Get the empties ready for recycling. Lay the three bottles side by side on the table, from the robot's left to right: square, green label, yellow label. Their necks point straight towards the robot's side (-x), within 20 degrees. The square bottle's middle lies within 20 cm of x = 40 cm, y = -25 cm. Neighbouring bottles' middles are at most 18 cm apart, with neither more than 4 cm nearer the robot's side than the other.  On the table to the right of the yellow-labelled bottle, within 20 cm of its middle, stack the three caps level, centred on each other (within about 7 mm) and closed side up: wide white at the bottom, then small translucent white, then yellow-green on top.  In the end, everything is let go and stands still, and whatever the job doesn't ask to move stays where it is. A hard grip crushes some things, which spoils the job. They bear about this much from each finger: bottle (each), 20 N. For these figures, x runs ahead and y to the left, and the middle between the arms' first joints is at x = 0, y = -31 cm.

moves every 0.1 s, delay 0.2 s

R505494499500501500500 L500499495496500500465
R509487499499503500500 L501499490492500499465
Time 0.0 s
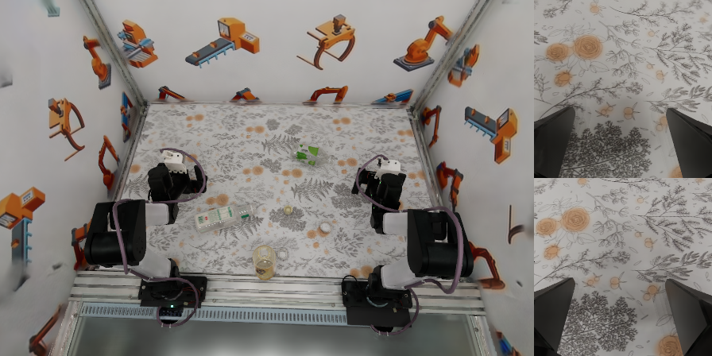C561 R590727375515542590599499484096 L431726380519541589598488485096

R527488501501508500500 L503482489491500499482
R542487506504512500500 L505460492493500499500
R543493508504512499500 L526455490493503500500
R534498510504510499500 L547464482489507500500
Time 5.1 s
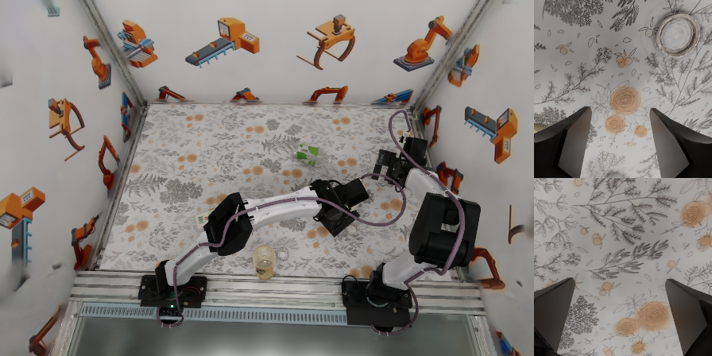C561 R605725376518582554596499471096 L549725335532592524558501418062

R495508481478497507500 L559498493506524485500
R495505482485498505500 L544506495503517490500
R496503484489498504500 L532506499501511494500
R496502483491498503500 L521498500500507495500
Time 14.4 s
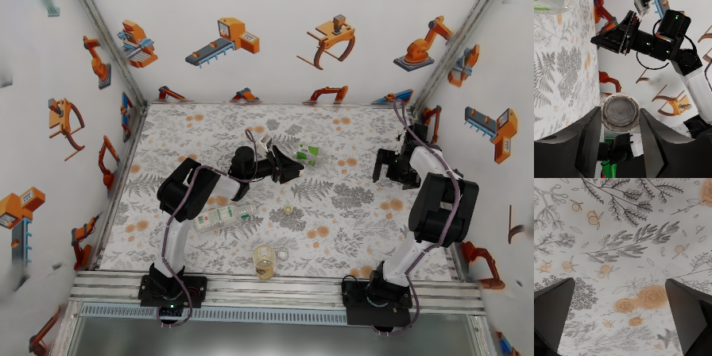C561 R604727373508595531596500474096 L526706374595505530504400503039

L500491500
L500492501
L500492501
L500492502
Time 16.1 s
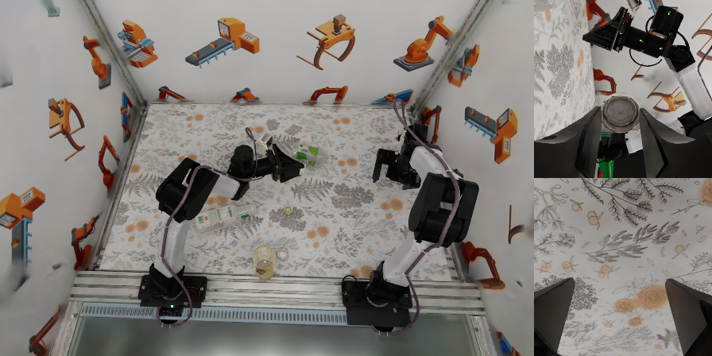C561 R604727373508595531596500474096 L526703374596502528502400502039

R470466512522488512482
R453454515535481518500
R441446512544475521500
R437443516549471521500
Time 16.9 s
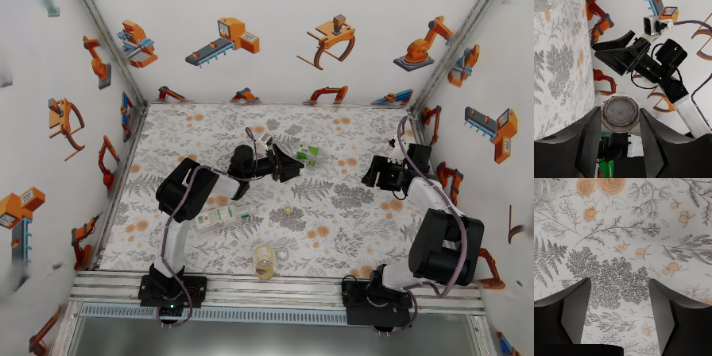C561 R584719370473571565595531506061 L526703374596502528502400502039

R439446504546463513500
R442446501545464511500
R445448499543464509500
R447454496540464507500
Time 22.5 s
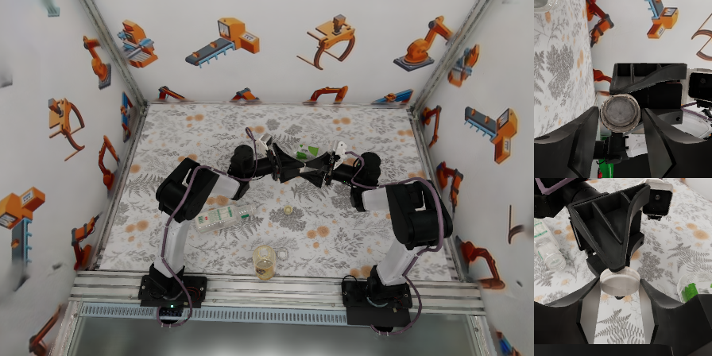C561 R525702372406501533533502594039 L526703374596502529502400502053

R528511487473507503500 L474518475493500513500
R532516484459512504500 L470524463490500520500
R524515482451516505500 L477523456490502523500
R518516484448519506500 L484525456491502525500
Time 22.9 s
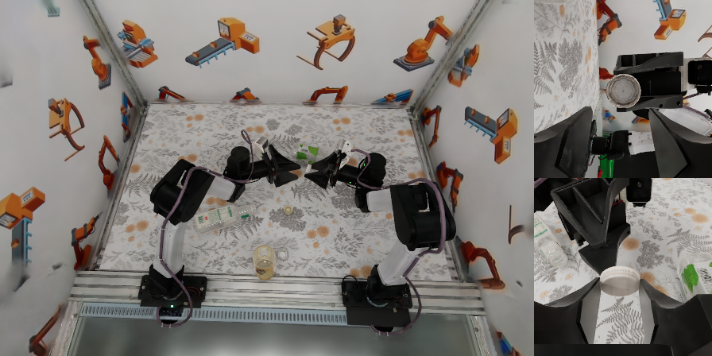C561 R531704371408504538538516591039 L522706371595510530508401507060

R516521485446522505500 L487530458491503527500
R517525487445524504500 L489536456490504529500
R519525487445526503500 L488538454490505531500
R520522489446527503500 L486536455491506532500
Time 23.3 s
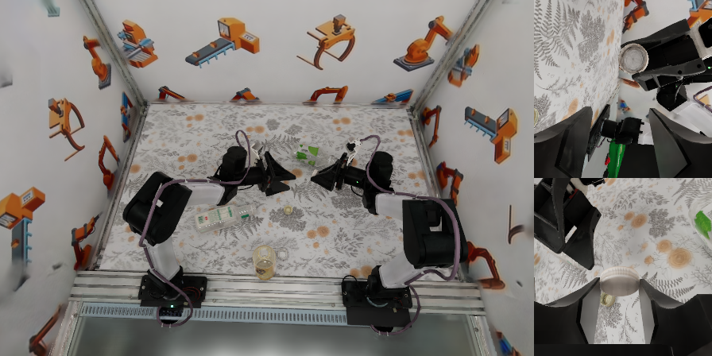C561 R536706367414518547549556567039 L517705360592530527528404510060

R520516491449529502500 L484532456493507533500
R520512493452530500500 L484525459496509533500
R520511492453532499500 L482521458498511535500
R520511491454533497500 L480520457498513536500
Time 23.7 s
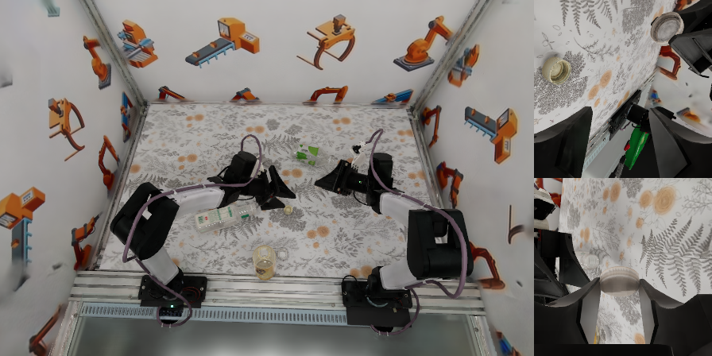C561 R541712364425542552557581516039 L515712347581556518554417513060

R521512489455534496500 L477521454499516539500
R522512488456535494500 L474521452499519542500
R523512487457536492500 L473521451500522544500
R522512486458537490500 L471525450499525547500
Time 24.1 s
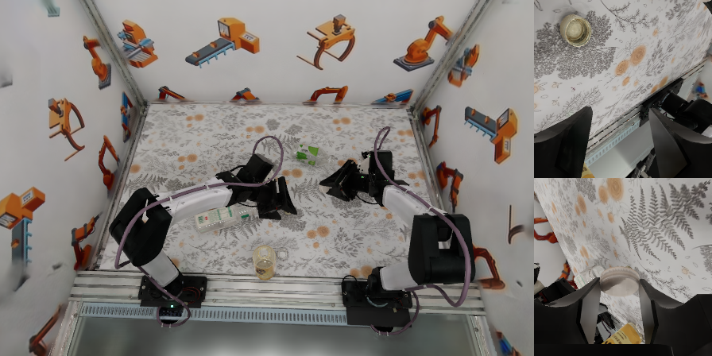C561 R546715362442566548555575463039 L514714336562577510578437501060

R521514484459538487500 L471531451499526548500
R522518482458539485500 L470533453499527548500
R524521480459539482500 L474531461499524541500
R525521480461539480500 L478529469500520534500
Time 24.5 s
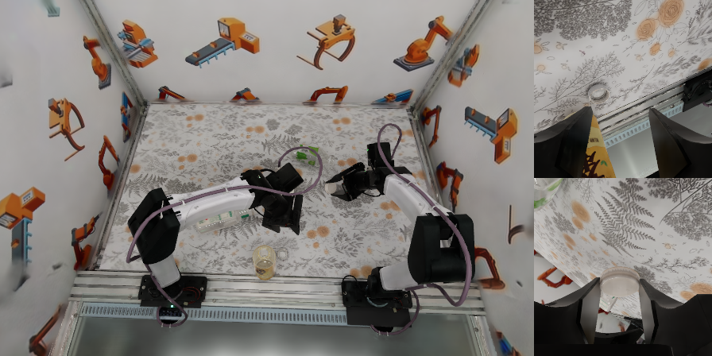C561 R551716361462585537539551423039 L515714322534594502591467476060

R523519482467535479500 L479530478500515527500
R521518485472532479500 L481530483499511522500
R516523488479524482500 L482524489499507516500
R512528491484517486500 L483517493499504512500
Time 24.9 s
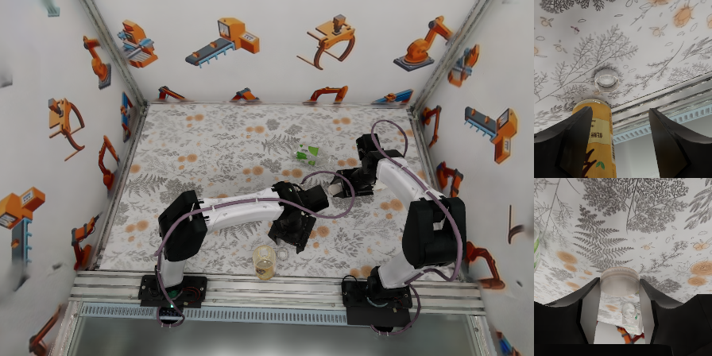C561 R555719361485597516513518403039 L515721313511599501590490457060

R510529489488510490500 L484512495499502510500
R508526488490505493500 L484511496498502510500
R506517489493502495500 L484511495498502510500
R505513489494501496500 L484511495498502510500
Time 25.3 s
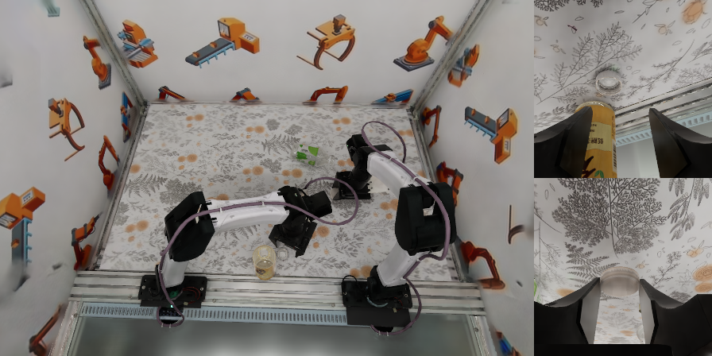C561 R557726360496600504499504400039 L514723312507600501589494455060

R505511489495500496500 L486510495498502509500
R505511489495500496500 L490508496499501507500
R505511489495500496500 L494504497499501504500
R504511489495500496500 L497501499
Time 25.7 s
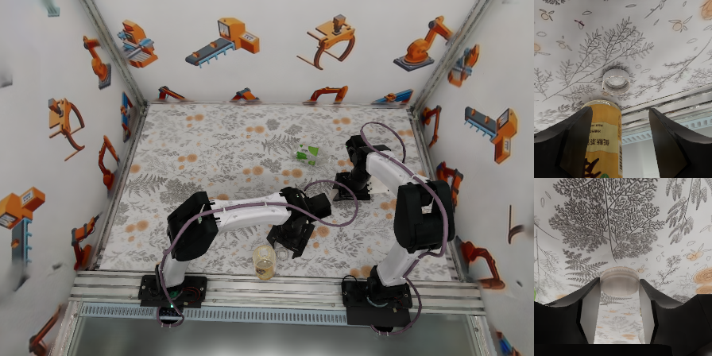C561 R557727360497600503497503400039 L511725311501600500589499454060

R504510489495500497500
R503507491496500498500
R503503494
R502501496
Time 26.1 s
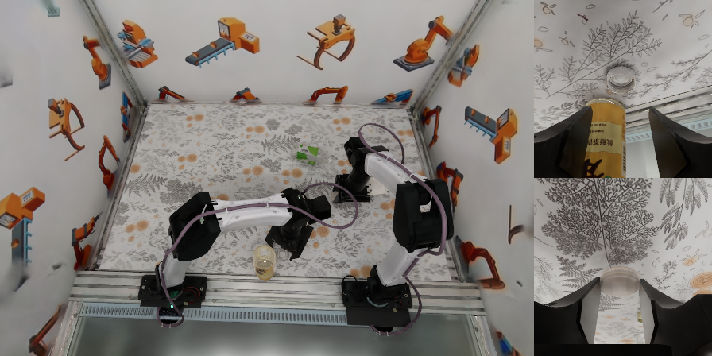C561 R558729359499600501498501400039 L510726311498600499588501453060

R501500497
R501500497
R501500497
R500500497
hold
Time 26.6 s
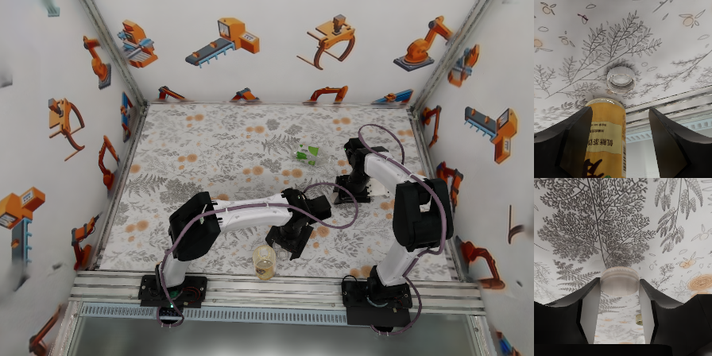C561 R558730358500600500498500400039 L510726311498600499588501453060

hold
hold
hold
hold
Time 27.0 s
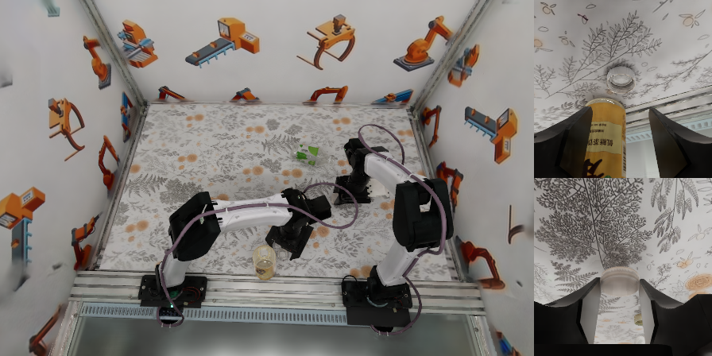C561 R558730357500600499498499400039 L510726311498600499588501453060

R499506503501500500500 L504507502501500498493
R499512505502500500500 L506513503501500497493
R499516504 L506521504
R499516507503500501500 L504529503
R498510510505500501500 L500529501500500500500
R497504512505500501500 L499524501499500501500
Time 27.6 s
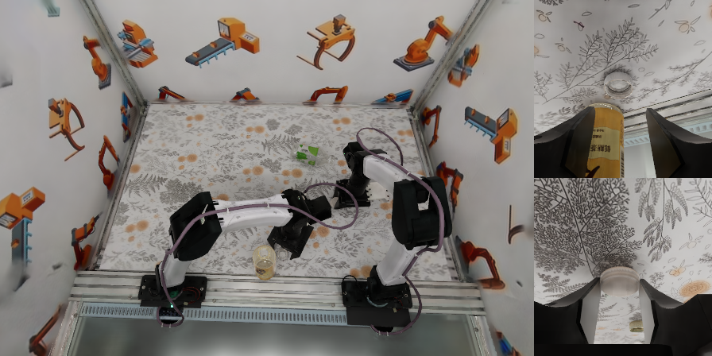C561 R559734355501600495498495400039 L511728311499600500588500452054

R497501513506500501500 L501515502
R497500513505500501500 L501510502
R497499513505500501500 L501506502
R497499512505500501500 L501506502
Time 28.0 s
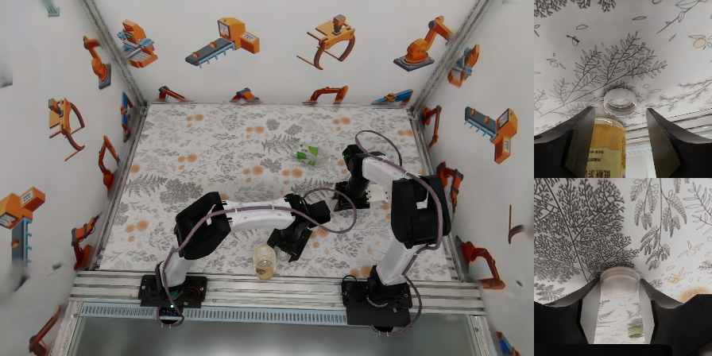C561 R559735354501600494498494400039 L510733311497600499588502452054

R497499512505500501500 L501506501
R498499512505500501500 L501506501
R498499512505500501500 L500505501
R498499511505500501500 L500504500
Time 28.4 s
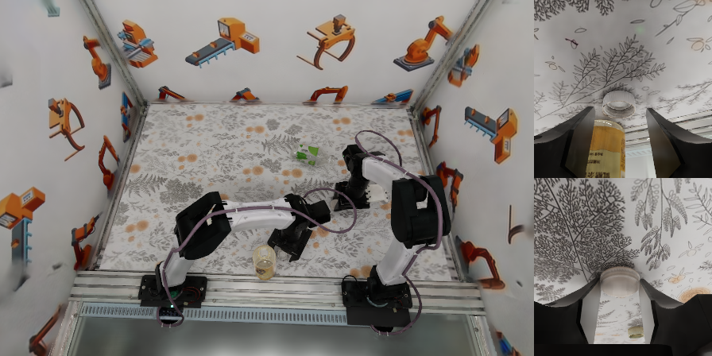C561 R559735354501600494498494400039 L511734311498600499588502452054

R498499510504500501500 L500502500
R498499510504500501500
R498499508503500501500
hold
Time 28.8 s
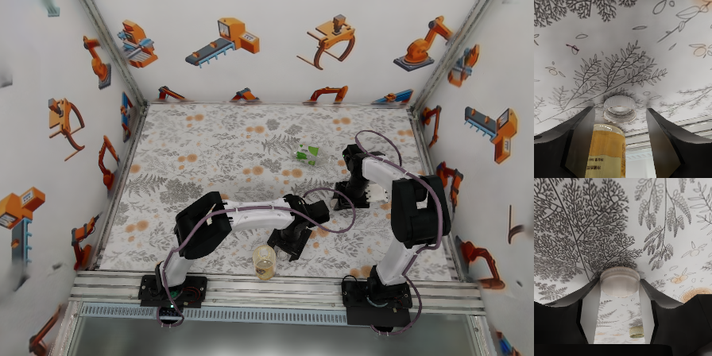C561 R558736356500600497498497400039 L511735312498600500588501452054

hold
R500499499500500500521 L499500499500500500471
R500499499500500500521 L499500499500500500471
R500499498499500500512 L500500500500500500486
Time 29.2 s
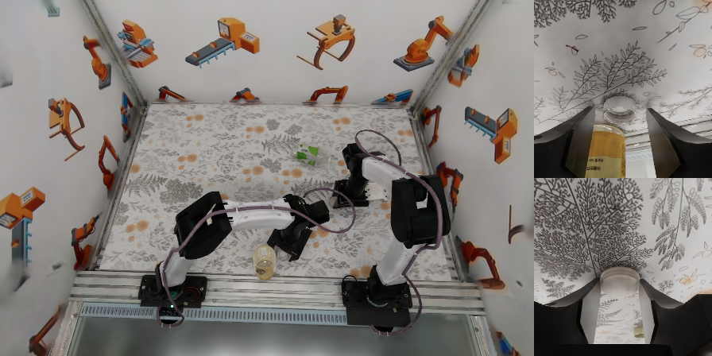C561 R558736357500600499498499400043 L511735312498600500588501452047

R501499495 L500499500500500500494
R501499494 L500499500500500500494
R501499494 L500499500500500500494
R502489488494500499500 L497489498499500501504
R503479481491500498500 L493478495498500503500
R504456479491500498500 L500455499497502494500
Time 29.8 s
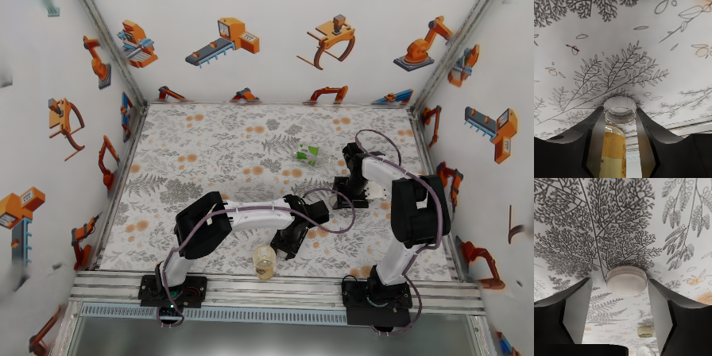C561 R558735358500600500498500400059 L511735312498600499588501452032

R504437477491500498500 L509432504496503485500
R499417487497499502500 L516427521498505465500
R495407495502499504500 L519428535499507448500
R480418502514495516500 L509442541503509442500
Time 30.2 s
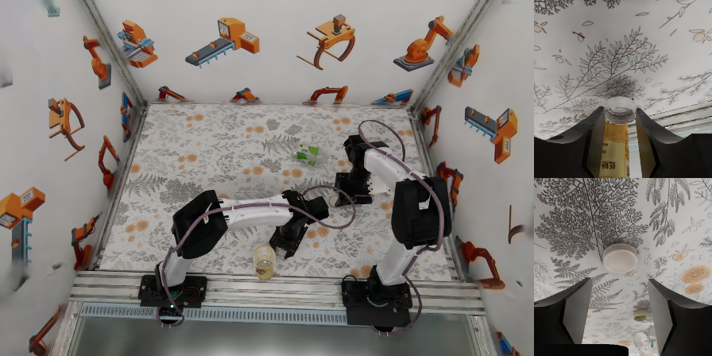C561 R558724358501600495497495400059 L510729312502600496587496451032

R466434504523491526500 L507455541508511442500
R458457498527486533500 L509462538515515444500
R454470503532482536500 L511459538521517444500
R455480506534480535500 L512454538527518446500
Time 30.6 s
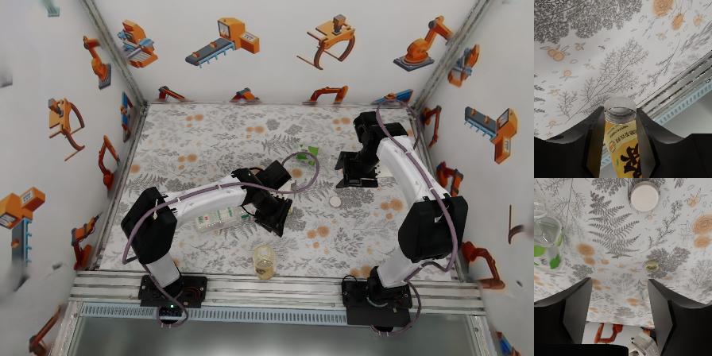C561 R553701362488599512499513401059 L506717325546589494577457453032

R455479510536479535500 L510450540532517448500
R458474513538478533500 L509449537537517453500
R459470512540477532500 L507450534540517457500
R461468511540477530500 L505450532542517461500
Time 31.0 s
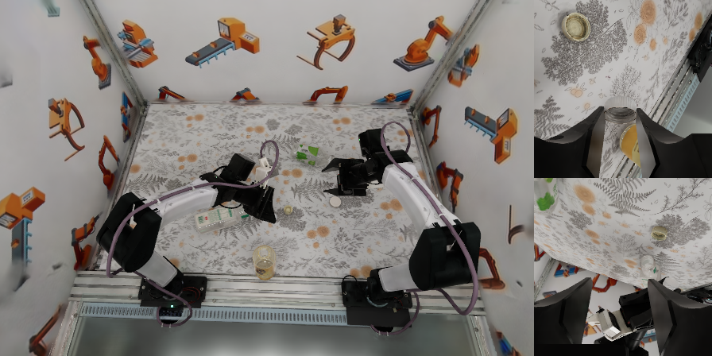C561 R542701359458586529506535406059 L502715336578563500550437441032

R464467507540476528500 L503450531544517464500
R466465505540476526500 L501453529545516469500
R467466503539476524500 L500459526545516473500
R469471501538475522500 L498467523544515477500
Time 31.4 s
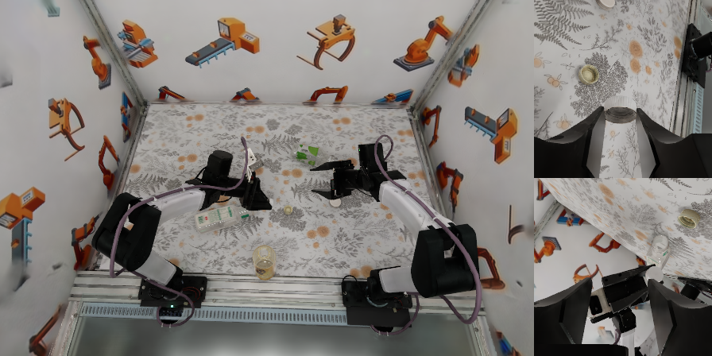C561 R533701361434564540509559420059 L501709346594533506524445420032

R469477497536474521500 L496471522544514480500
R469479493536474520500 L495474519540512484500
R470478490537473519500 L496476517536511487500
R471477487539472518500 L497478512529509490500
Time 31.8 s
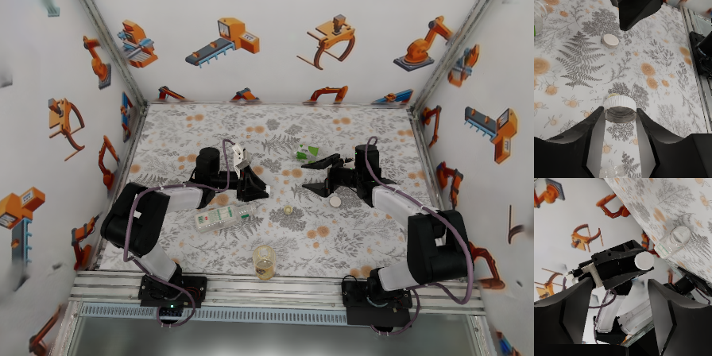C561 R525699363418541540509579439059 L499706355599512505508470405032

R472477486540472518500 L499481510524507492500
R472480486541471517500 L500482507517505495500
R471480487542470517500 L502483505513504496500
R471485491539474515500 L502483504510503497500
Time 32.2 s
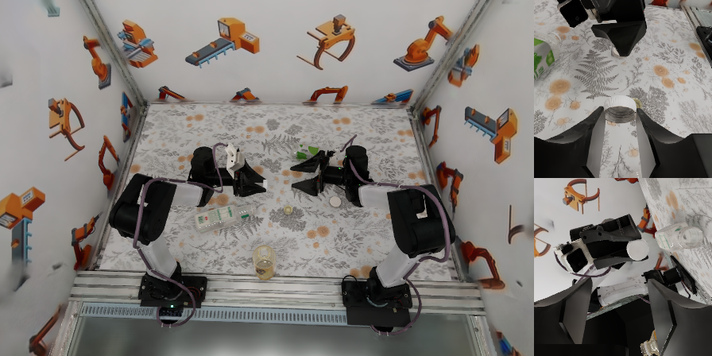C561 R516700363406520528508591460059 L497705359600504501501488401032

R473492492534479513500 L502484504509503497500
R479501491524485509500 L502484504509502497500
R484507491516490506500 L502484504509502497500
R492501491512493504500 L502485504508502497500
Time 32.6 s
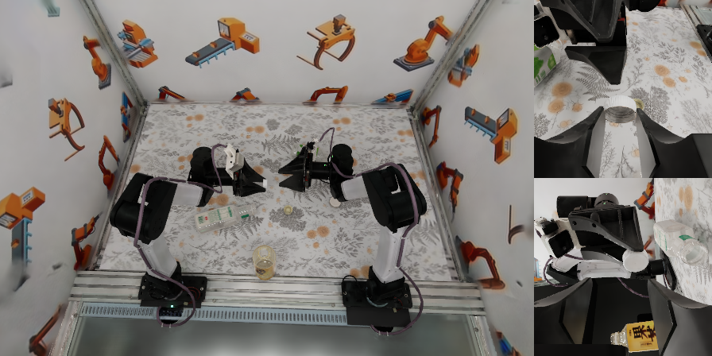C561 R506702364401506510504599485059 L497705359600503500500491400032

R497495493511495504500 L502486504507502498500
R500490494511496504500 L502489503505501498500
R500490495511496504500 L501494502
R501491495510496504500 L500497500
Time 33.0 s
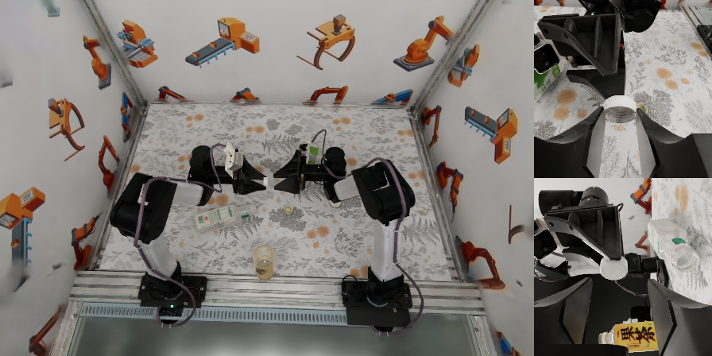C561 R503706363400504507503599488059 L497702360600501499499497400032

R501491495510496503500
R500493495508497503500
R500495496507498502500
R500496498505499502500
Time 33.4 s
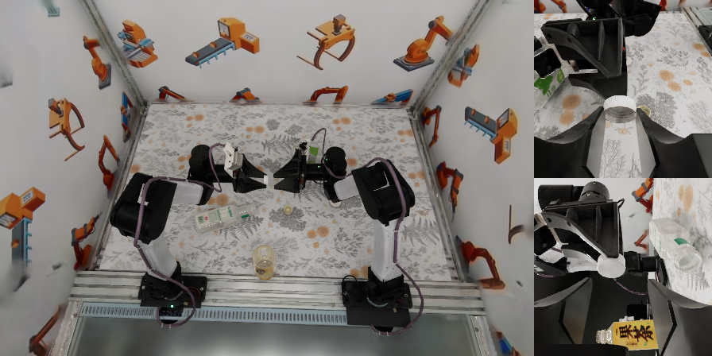C561 R503704362400502505502600492059 L497701360600500498498500400032

R500498499503499501500
hold
hold
hold
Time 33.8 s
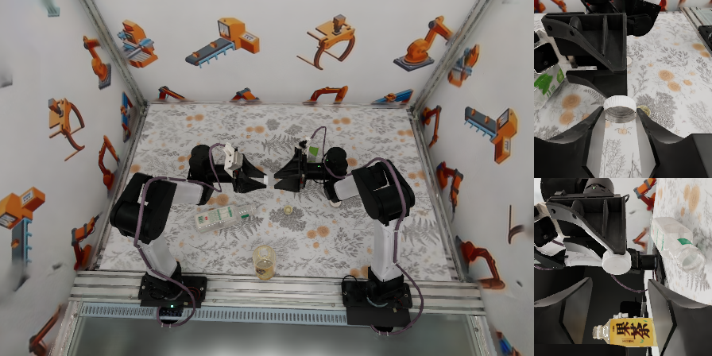C561 R503703361400500503500600498059 L497701360600500498498500400031

hold
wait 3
R495500501499501499494
R490499501499502499494
R484498500
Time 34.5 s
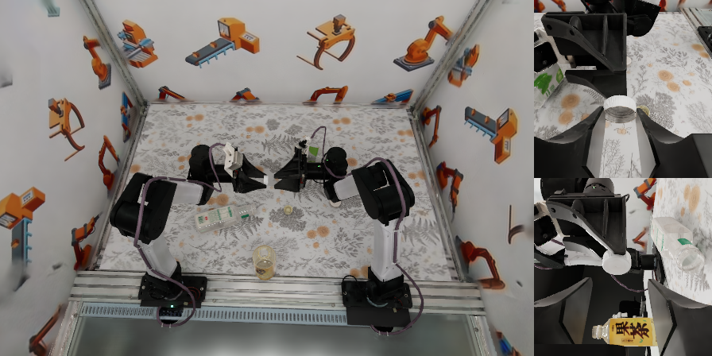C561 R503703361400500503500600498058 L497701360600500498498499400031

R481498501497502499500
R483499504497503499500
R486500505497504499500
R492502507496505498500
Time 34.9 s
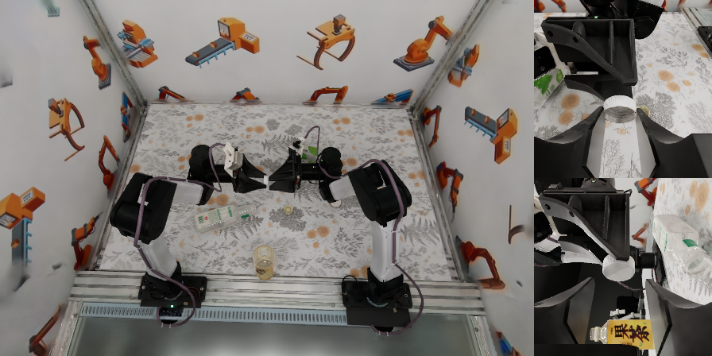C561 R498702359400500499500600501054 L497701360600500498498499400031

R496504508495505498500
R498504508495505498500
R499504508496504498500
R499504507496504498500
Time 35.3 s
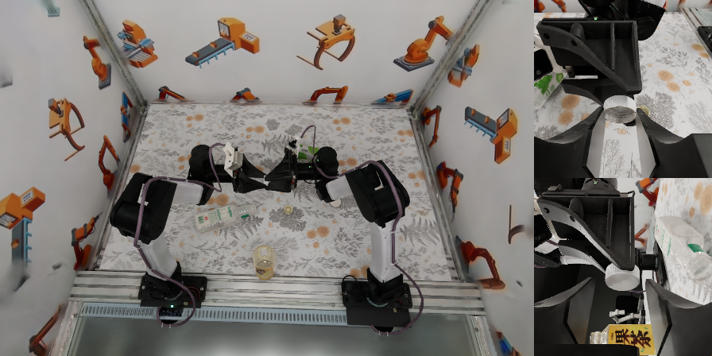C561 R496701359400500499500600501054 L497701360600500498498499400031

R499503507496504498500
R499503506496504499500
R500502504498503499500
R500501503
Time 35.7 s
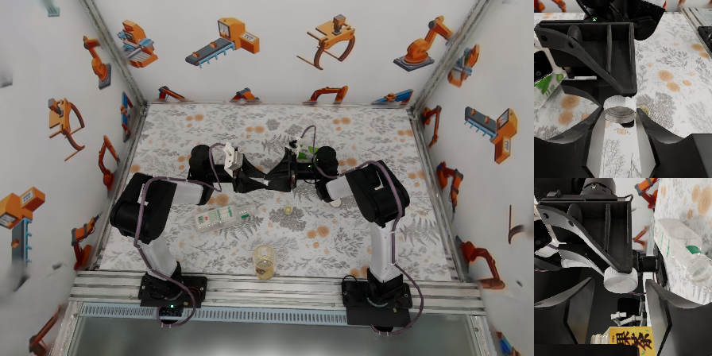C561 R496702360400501501501600499054 L497701360600500498498499400031

hold
hold
hold
hold
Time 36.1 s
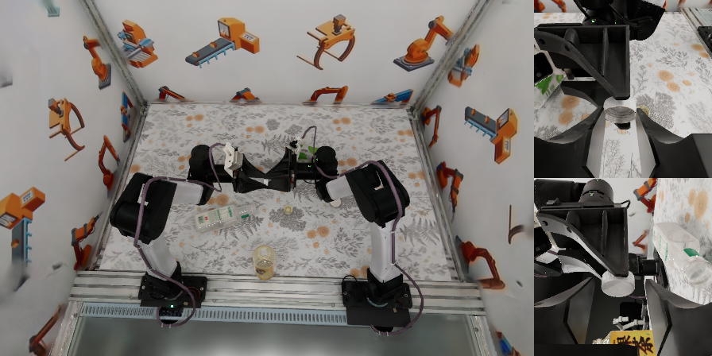C561 R495702361400501503501600497054 L497701360600500498498499400031

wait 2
R501499499500499501473
R501499499500499501473
R501499499500499501487
hold
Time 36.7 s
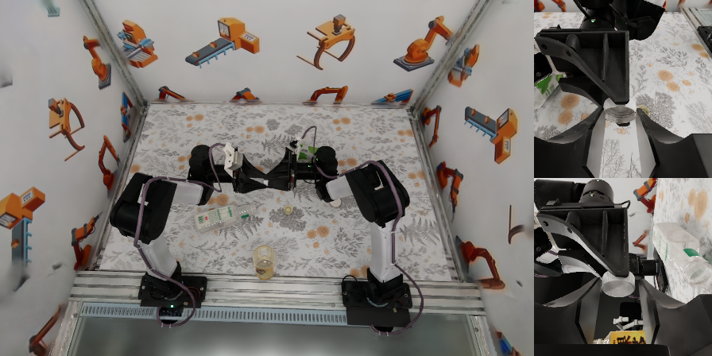C561 R495702361400501503501600497036 L497701360600500498498499400031

hold
hold
R500499499501500500506
hold
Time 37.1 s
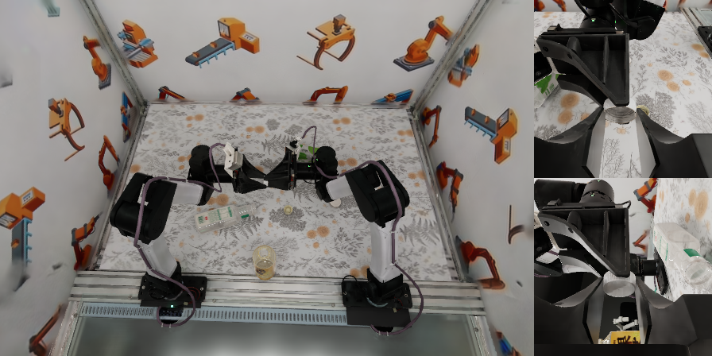C561 R495702361400501503501600497032 L497701360600500498498498400031

hold
hold
L500499500500500500522
L500500500500500500522
R511502500497501499500 L489504500500499502514
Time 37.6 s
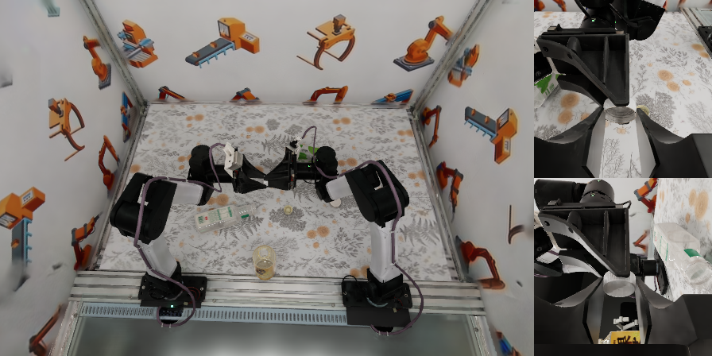C561 R495702361400501503501600497032 L497701360600500498498498400035

R522504501494503497500 L479508499500499503500
R538512501481513492500 L481515498500495508500
R552517501470522487500 L490518494502494511500
R551515498465527483500 L503521489504495517500
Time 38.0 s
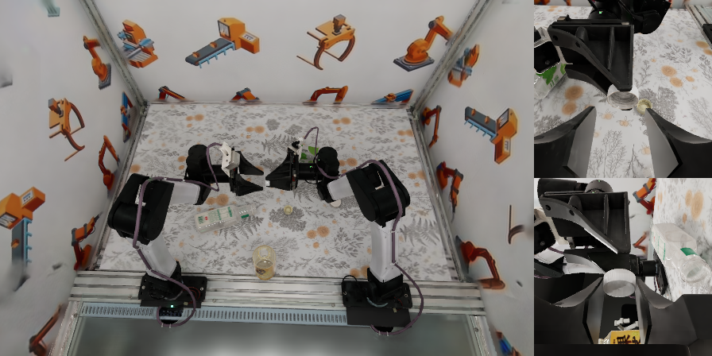C561 R498704362400503506502600493032 L493703362600503502502497400052

R545513499464529482500 L509525487505495521500
R539517498465528480500 L513527486506497525500
R537523494465526479500 L511525488507499528500
R537527491465525478500 L510521492510502531500
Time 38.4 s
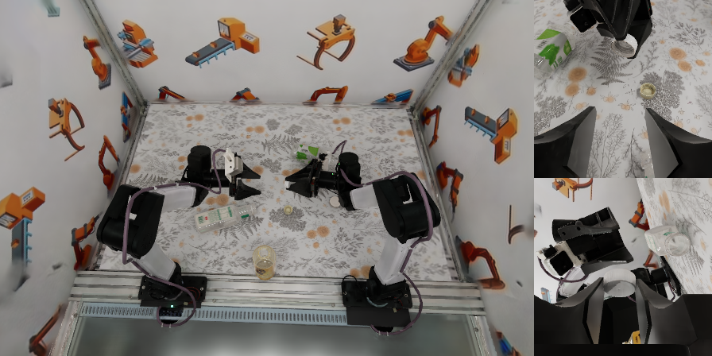C561 R514706361406520528509593463032 L493707359598517509508502400052

R539528489465525478500 L508516494513505534500
R540529486466524476500 L507514492515511537500
R541528484465523475500 L505514490515515540500
R543524484466523474500 L505514489516521542500
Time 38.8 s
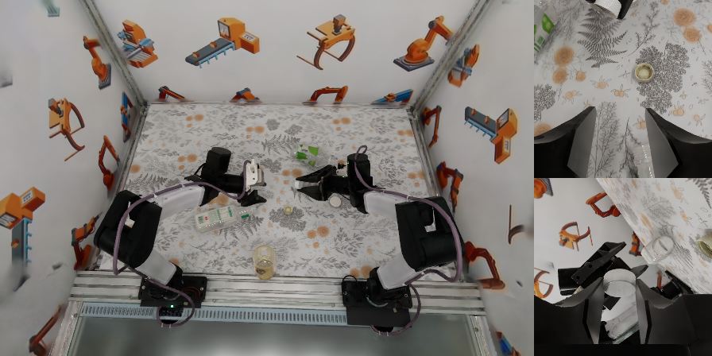C561 R524709361420545540512577437032 L498713355590544509503513401052

R545518486467523473500 L504518488515525545500
R549514484467523470500 L502525487513529547500
R552514481466523467500 L500526487511532547500
R555512478465522464500 L498523488510536545500
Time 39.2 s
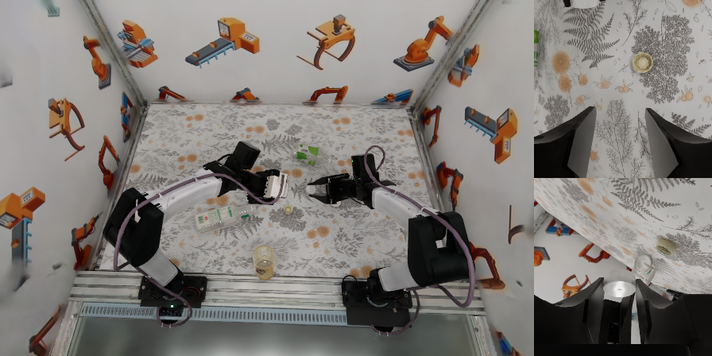C561 R535715359443573537512552416032 L504713353570571505476530408052

R558513476463521462500 L498518488509538544500
R554519480464518464500 L500517488508539542500
R550522483467516466500 L501516488507540540500
R538528484474511475500 L502519490505536534500
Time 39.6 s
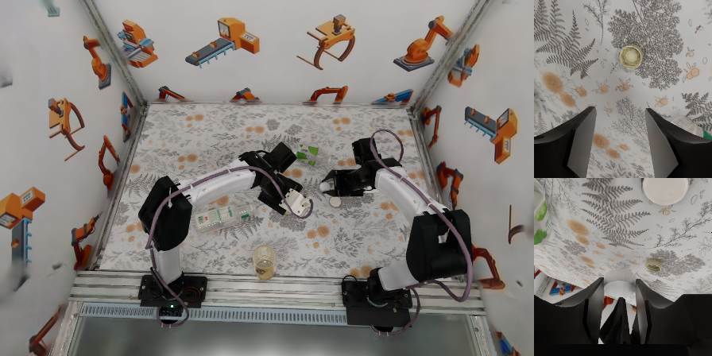C561 R547714361473593525506527404032 L510716352538593500437526426052

R527531487482508482500 L502520492503531529500
R518529482487505489500 L500523492501523523500
R513525481489503492500 L501525492499517517500
R510517482491503495500 L497520492498511513500
